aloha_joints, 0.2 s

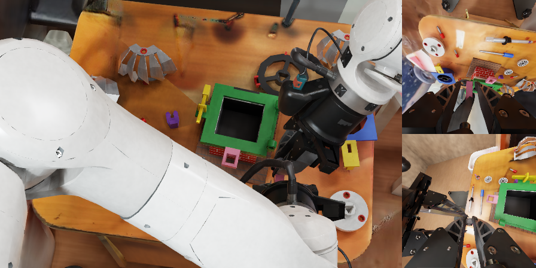R joints -14 -49 -16 -76 45 19 64, 361 -106 162, -35 50 -79, 92 4 -38, 13. L joints 7 -95 37 -101 40 37 -68, 340 -104 147, 59 -6 -81, 3 100 -5, 29. Camera 95 19 924, 39 -1 -92, -2 -100 0
[0.121, -1.656, 0.651, -1.759, 0.697, 0.640, -1.187, 0.36, -0.237, -0.847, -0.287, -1.320, 0.793, 0.340, 1.125, 0.15]

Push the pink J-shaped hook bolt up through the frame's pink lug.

[0.122, -1.656, 0.650, -1.756, 0.696, 0.639, -1.187, 0.37, -0.239, -0.848, -0.287, -1.315, 0.792, 0.333, 1.131, 0.00]
